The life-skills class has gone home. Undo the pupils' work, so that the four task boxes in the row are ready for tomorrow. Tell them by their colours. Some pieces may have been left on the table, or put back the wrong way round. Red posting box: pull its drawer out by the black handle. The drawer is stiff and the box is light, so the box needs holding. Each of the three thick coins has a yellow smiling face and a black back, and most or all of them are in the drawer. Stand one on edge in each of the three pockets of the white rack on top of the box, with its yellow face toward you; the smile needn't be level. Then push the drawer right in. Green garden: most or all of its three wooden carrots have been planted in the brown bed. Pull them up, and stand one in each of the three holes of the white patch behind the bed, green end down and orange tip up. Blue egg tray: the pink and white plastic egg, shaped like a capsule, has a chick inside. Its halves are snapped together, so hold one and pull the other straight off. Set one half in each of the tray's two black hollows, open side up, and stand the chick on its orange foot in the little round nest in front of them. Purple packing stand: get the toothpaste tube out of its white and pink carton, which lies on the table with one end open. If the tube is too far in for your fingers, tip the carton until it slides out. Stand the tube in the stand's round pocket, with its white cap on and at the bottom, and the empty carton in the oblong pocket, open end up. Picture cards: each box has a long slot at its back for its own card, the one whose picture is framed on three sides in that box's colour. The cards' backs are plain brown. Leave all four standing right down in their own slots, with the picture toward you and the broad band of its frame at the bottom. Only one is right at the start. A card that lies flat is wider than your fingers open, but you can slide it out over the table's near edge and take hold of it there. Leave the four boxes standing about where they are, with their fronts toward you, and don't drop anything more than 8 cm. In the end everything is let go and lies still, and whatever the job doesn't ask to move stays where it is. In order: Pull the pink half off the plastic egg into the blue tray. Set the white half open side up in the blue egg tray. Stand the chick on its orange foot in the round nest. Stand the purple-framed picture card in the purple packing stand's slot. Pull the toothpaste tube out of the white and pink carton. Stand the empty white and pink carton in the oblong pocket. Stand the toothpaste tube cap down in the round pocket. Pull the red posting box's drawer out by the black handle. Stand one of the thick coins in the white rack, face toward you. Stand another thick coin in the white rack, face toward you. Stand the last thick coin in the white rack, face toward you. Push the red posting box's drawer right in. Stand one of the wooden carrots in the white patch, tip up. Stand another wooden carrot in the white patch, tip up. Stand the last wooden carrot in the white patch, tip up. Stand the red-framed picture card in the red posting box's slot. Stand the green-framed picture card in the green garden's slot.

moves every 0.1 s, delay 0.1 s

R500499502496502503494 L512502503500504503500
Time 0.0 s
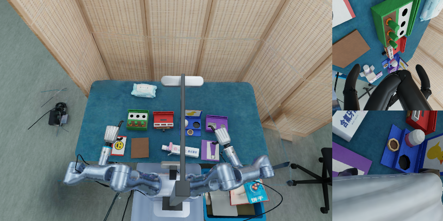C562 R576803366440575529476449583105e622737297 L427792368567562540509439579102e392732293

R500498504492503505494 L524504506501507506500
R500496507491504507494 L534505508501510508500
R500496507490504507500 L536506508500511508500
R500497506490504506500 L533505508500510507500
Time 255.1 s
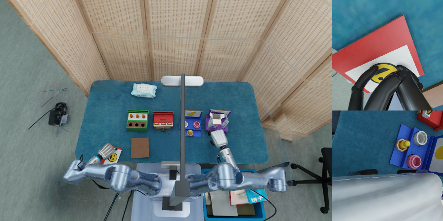C562 R572795357457587524475462589032e627727280 L403834339521597486566496575034e393733294

L498507491496500501500
L500500500500500500500
hold
hold
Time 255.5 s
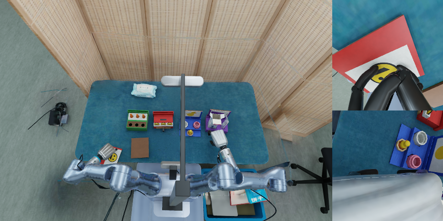C562 R572795357457587524475462589032e627727280 L403834339521597486566497575034e393732294

hold
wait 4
R507504502497503502500 L500495499
R514508504494506504500 L500488499
R523511506491509507500 L498478499501502502500
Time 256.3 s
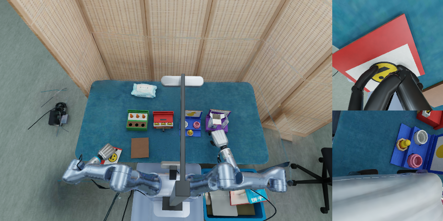C562 R574797357455586523480466592032e627726280 L403832338521597485566497575034e392729294

R527513507489511508500 L497472498502505505500
R529512508488512507500 L496480495503509510500
R526510507488511508500 L496491492504511513500
R523508507488511507500 L497496489503511513500
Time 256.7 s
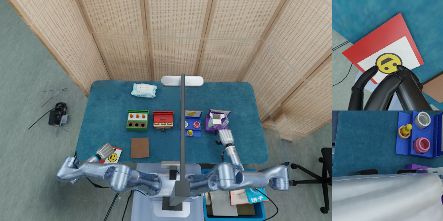C562 R585802360446583516500480598032e628721283 L402825336505599488575504566034e390720295

R522508507487511506500 L496495489503512513500
R519506508487511507500 L495494490504512513500
R518504508487511506500 L496494490504512513500
R515503507486512505500 L496495490504512513500
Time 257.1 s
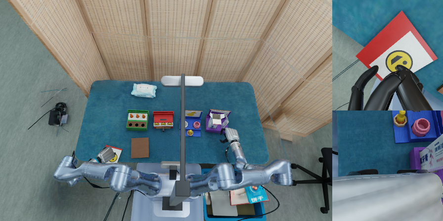C562 R594805363441580510518500598032e628713289 L400823332483598495584517552034e389716294

R514503507486512505500 L496494491504512513500
R511502507487512506496 L496494490504512513500
R511502506487512505500 L497495490504512513500
R509502505487513504500 L497496489505512512500
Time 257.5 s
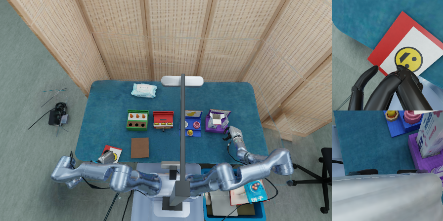C562 R599806365437577506532519593032e626705297 L399821328466594505587529539034e389712292

R508502505487513504500 L497496490505512512500
R505501504488513505500 L497497490505512512500
R504500504488514505500 L497498491505512512500
R501499503489515505500 L496500490505513512500
